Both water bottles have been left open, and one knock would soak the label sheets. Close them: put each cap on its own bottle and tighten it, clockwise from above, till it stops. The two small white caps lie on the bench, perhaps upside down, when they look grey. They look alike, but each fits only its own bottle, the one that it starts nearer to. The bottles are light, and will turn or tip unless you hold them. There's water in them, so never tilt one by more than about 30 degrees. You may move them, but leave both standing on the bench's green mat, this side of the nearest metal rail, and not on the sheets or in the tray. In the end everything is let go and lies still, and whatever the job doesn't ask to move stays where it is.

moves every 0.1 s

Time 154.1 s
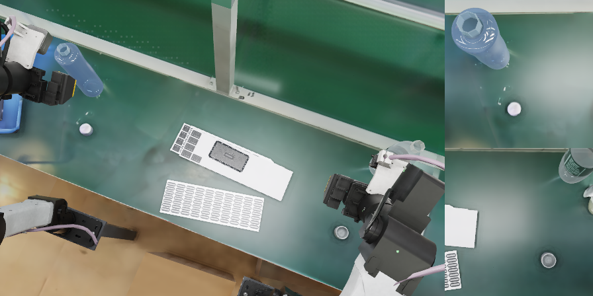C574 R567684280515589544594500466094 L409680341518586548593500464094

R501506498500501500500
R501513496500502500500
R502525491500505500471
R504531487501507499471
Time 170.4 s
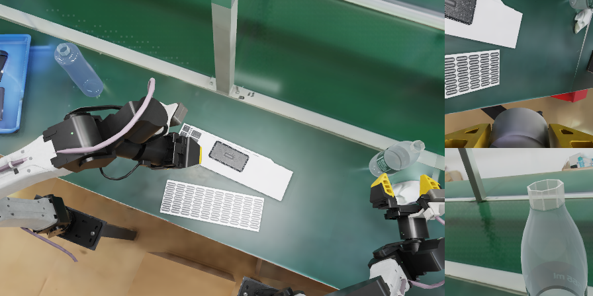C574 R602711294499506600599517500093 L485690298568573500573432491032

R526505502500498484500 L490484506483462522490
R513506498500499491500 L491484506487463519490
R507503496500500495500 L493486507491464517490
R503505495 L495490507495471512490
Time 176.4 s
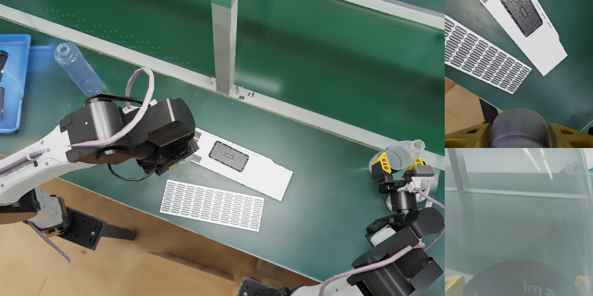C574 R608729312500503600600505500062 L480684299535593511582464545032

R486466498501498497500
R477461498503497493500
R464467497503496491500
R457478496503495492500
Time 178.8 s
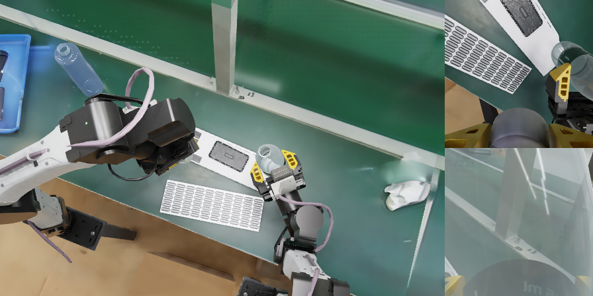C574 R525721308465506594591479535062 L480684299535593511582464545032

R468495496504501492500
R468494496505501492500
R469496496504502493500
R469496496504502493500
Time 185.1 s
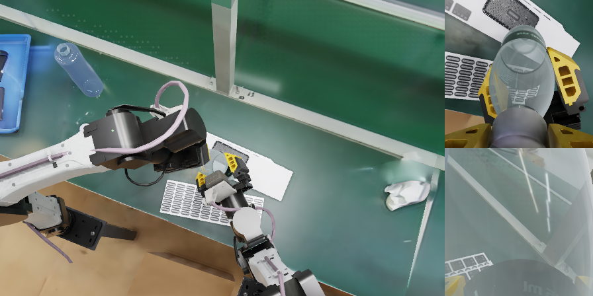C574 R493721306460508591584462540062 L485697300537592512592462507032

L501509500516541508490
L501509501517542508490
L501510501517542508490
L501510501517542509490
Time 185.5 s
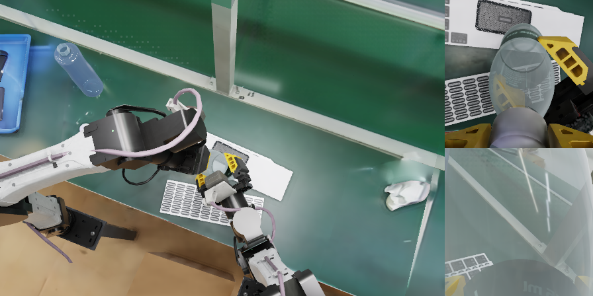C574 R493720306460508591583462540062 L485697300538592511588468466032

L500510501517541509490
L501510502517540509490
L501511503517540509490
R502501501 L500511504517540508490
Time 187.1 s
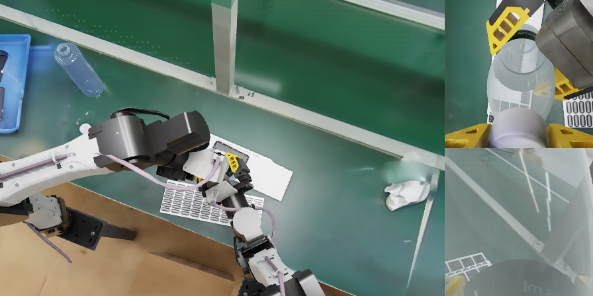C574 R494721306461508592585463539062 L487697300540591511467526409032

R497499499 L496512503518544511490
R496499499 L496512502518544511490
R494500498500495500490 L500500500500500500490
R493500497499495501490 L500500500500500500490
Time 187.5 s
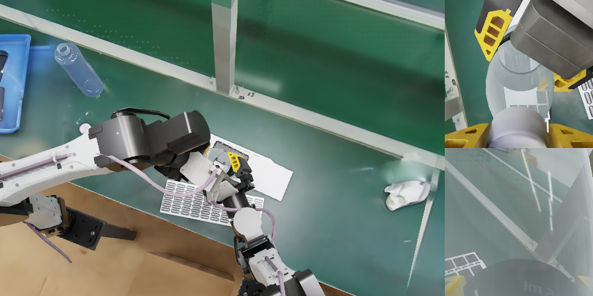C574 R495720306463507592585462537062 L488697300540591511451532419032

R492500497499495501490 L498501500
R495499498
R496499499
R497499499
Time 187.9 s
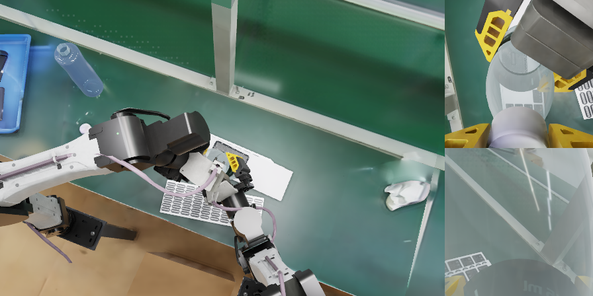C574 R494721306461508592584463539062 L487698300540591511453531417032

R497499499 L500500502504509501490
R497499499 L500500502508516502490
R497499499 L500500502511524503490
R497499499 L500500502514531504490
R496499499 L500500500500500500490
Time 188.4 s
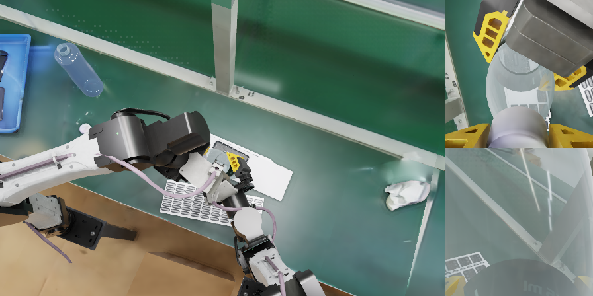C574 R495720306462508592584462538062 L488698300540591511447533422032

R496499498 L500500500500500500490
R496499499
R498498500 L501499502
R499498500 L501499502
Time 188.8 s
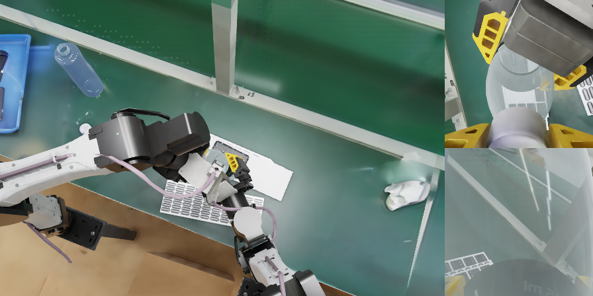C574 R494721306460508591584463540062 L487698299539591511448532421032

R499498500 L501499502
R499498500 L501499502501501499519
R499498500 L502499502501501499519
L502499502501501499516
R511503505499506499490 L502497502
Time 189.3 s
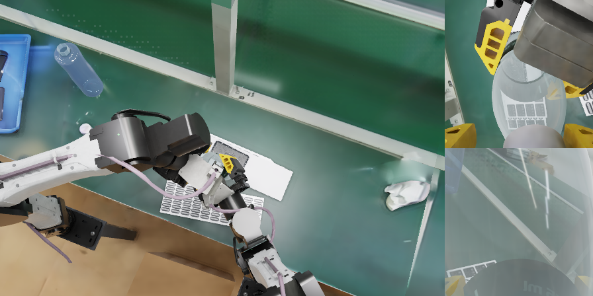C574 R490719304454506589582463545062 L487698299539591510447531421050

R511504505499506499490 L502497503
R511503505499506499490 L502497503
R511503505499506499490 L500493502
R510503505499506499490 L498490501
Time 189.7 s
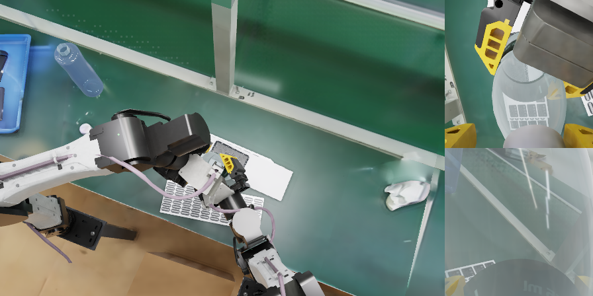C574 R491719305455506589582463544062 L487698299539591510447532422050

R508503504499505499490 L492481500500499498515
R507503503499504500490 L486472500499498498515
R509504503499504500490 L473470502496494493536
R511504503498503501490 L464471505494490487530
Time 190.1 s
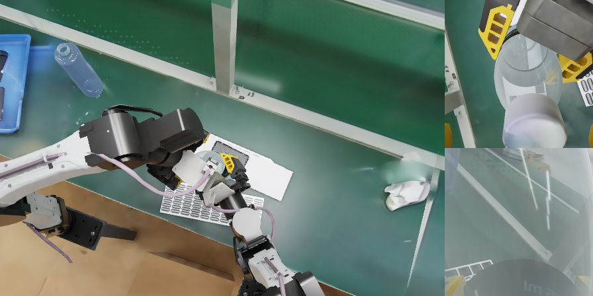C574 R492719305456506590582462543062 L483694301540591512450533420086

R524504504498503503490 L448482508491484479514
R534503504497502505490 L441493508487480474500
R546504503496500507490 L436504509486477470500
R551507500495498510490 L438509509487477468500
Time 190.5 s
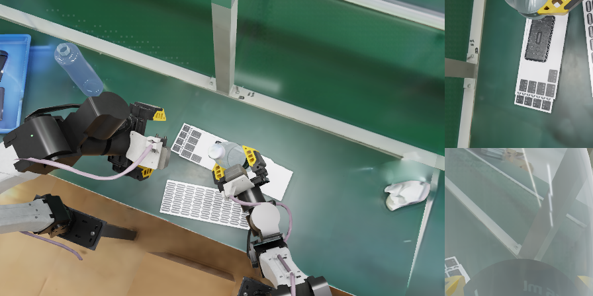C574 R507716310465503593587464534062 L463692309562575522483541411093

R554512497493495511490 L441512509490477466500
R551514495492493513490 L445512510493477465500
R548515496491491513490 L448513512498478466500
R546515498491490514490 L450515514501478468500
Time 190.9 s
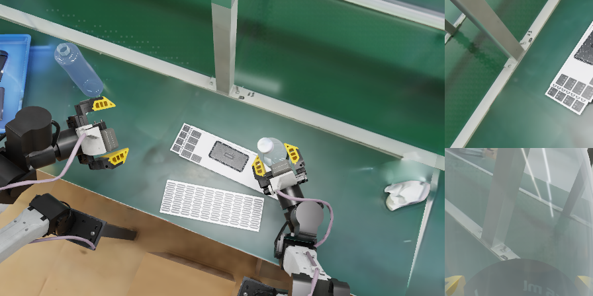C574 R531717312469503595591474531062 L441695319574544550530545416093

R547509501493490515490 L451515517503479471500
R547507502494490515490 L453518521503481473500
R547507502494491515490 L455519524500484476500
R548508502494491515490 L457520525496487478500
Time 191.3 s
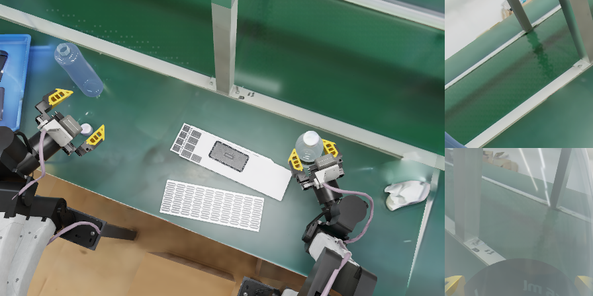C574 R552717315468501595593484532062 L421699331562517576565543438093

R547510502494492515490 L460521528490492479500
R546513501493493515490 L462524532485496478500
R533520500493493514490 L464528536481502477500
R523526499494494513490 L466527537480506476500
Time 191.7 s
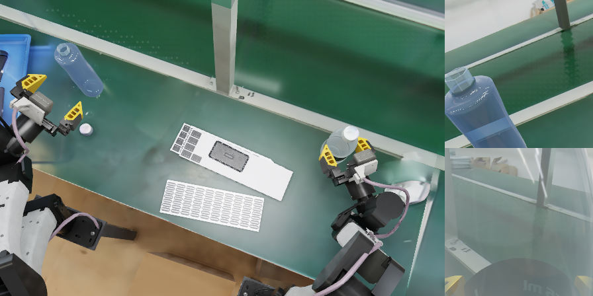C574 R569717317466499594594492533062 L404706346554513583579525444093

R509532497494494511490 L471522534483509477500
R502534497494496510490 L475507534489511480500
R498530496495497508490 L484496524494511485500
R498527497495498507490 L490495516496510489500
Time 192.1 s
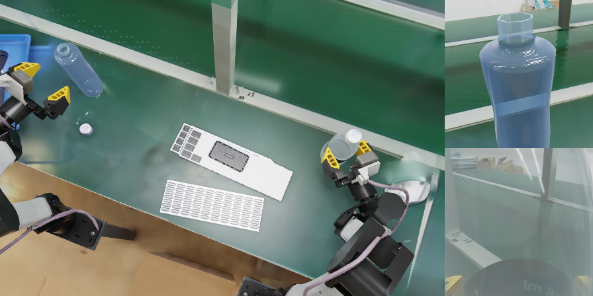C574 R571724317464499593593496536062 L394714358560513579579503439093

R498523497495498507490 L498492505499508493500
R498520497496498506490 L501491501499506495500
R498516497496498506490 L502491499500505496500
R498515496496499506490 L501491500500504497500
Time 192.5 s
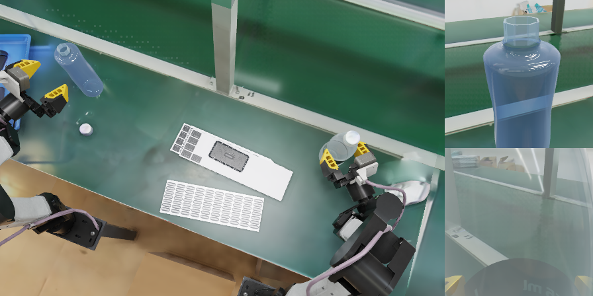C574 R571726317463499593593496537062 L394713359564511576577500436093

R498513496496499506490 L500492500500503497500
R499514496495499506490 L500493500500503498500
R499515496495499506490 L500495500
R499514497495499506490 L500497500
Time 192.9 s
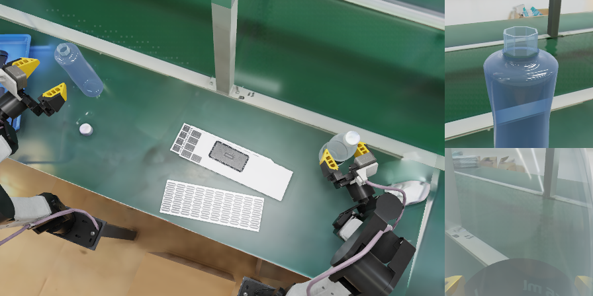C574 R571727317463499593593497537062 L394711359565510575575499434093

R498512497496499506533
R498508497497499504533
R499506498498500503519
R499506498
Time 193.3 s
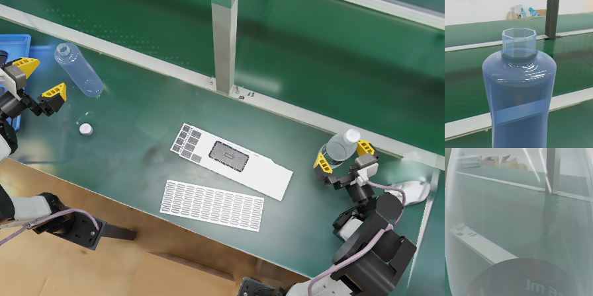C574 R571729316462500593593501538093 L394711359566510574575499434093

R499505499
R499503499
R499502499
R499502499
R499501497
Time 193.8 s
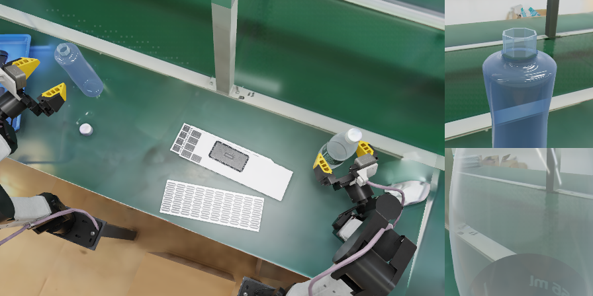C574 R570729316462500593593502538093 L394711359566510574575499434093

R500500496
R504493490
R507486484499500499500
R510472474
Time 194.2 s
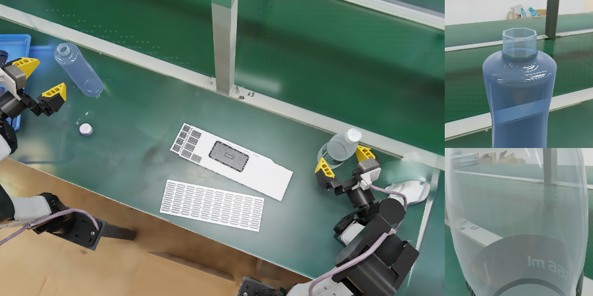C574 R572731313464502593593508536093 L394711359566510574575499434093

R511456468501498494500
R509450467502497492500
R507449467504496489500
R503458476506495488500
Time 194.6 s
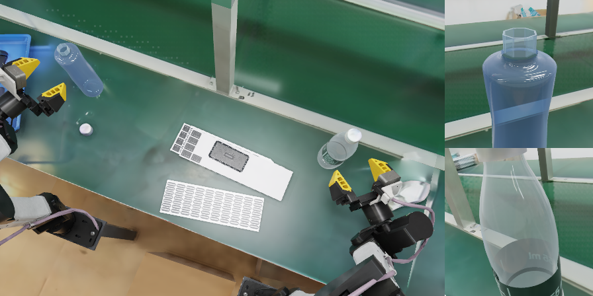C574 R577720301466507594593516533093 L394711359566510574575499434093

R503463484507495486500
R500473493507495487500
R500478498508496487500
R500482500507497489500
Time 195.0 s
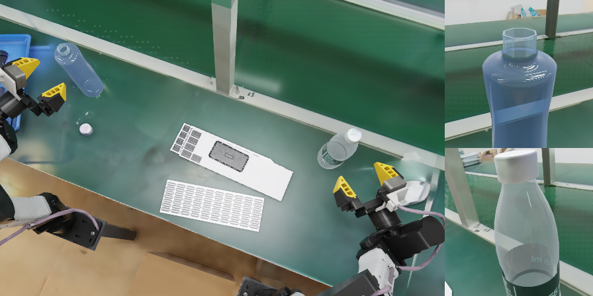C574 R578716298463507593593511536093 L394711359566510574575499434093

R500484501505498492500
R500484501505498493500
R500484501505498493500
R500486501504499494500
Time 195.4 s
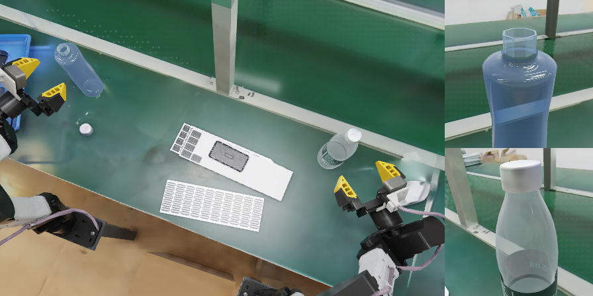C574 R578714298463506593593506537093 L394711359566510574575499434093

R500491500502499496500
R500495500
hold
hold
